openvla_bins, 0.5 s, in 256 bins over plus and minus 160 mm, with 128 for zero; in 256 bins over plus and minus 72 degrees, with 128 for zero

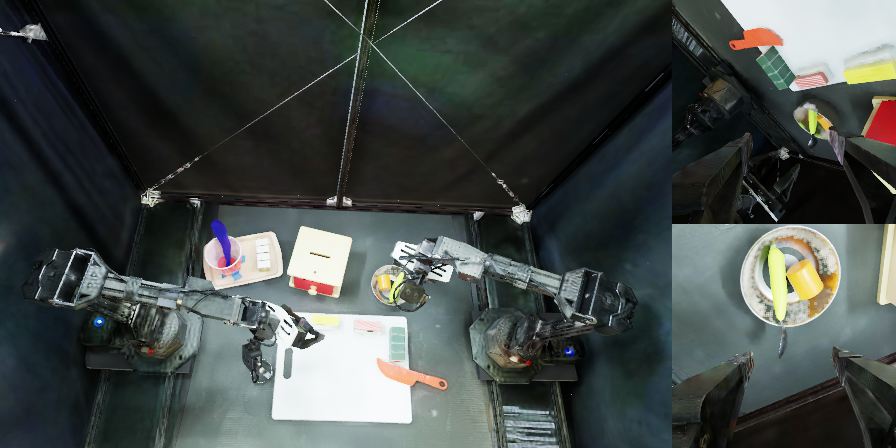R 197 117 1141, -16 30 94, -90 -44 -1, 61. L -55 246 993, 66 37 65, -59 -27 76, 61. Camera 1219, 7 -44 -90

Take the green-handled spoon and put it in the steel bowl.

128 129 128 128 128 128 255 128 128 128 128 128 128 255
